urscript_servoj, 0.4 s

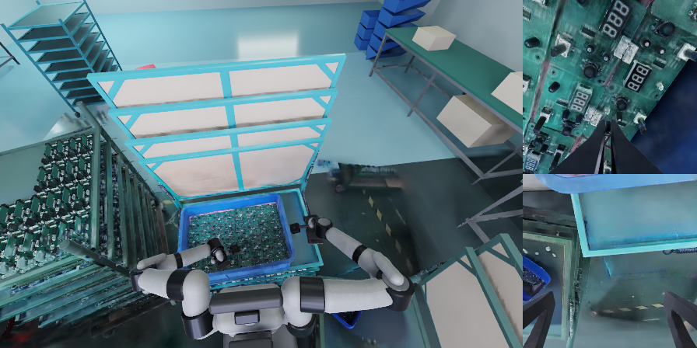R joints -74 91 -82 -130 0 29 -61, 314 -298 212, 3 -2 -100, 100 0 3, 89. L joints -41 56 -76 -124 53 72 11, 255 164 40, -2 5 -100, -87 -49 -1, 4. Camera -76 -41 1218, 61 -3 -79, -8 -100 -2
servoj([-1.2849, 1.5874, -1.4337, -2.2637, 0.0040, 0.5076, -1.0704]) # right
rq_move(2) # right
servoj([-0.7223, 0.9805, -1.3229, -2.1611, 0.9256, 1.2640, 0.1971]) # left
rq_move(243) # left

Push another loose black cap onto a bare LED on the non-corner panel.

servoj([-0.7175, 0.9730, -1.3223, -2.1544, 0.9204, 1.2597, 0.2050]) # left
rq_move(253) # left
